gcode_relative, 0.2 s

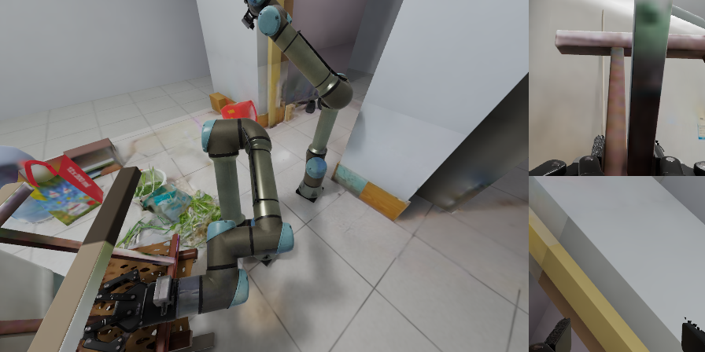R 549 -391 845, 62 -73 -27, 68 34 65, 87. L 63 722 504, 59 76 29, 79 -62 2, 36. Camera -235 538 915, 44 -55 -71, -78 -62 0

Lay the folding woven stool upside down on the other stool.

T2 G91 G1 X-0.1 Y-0.1 Z-1.6 A0.0 B0.0 C0.0 S76.3
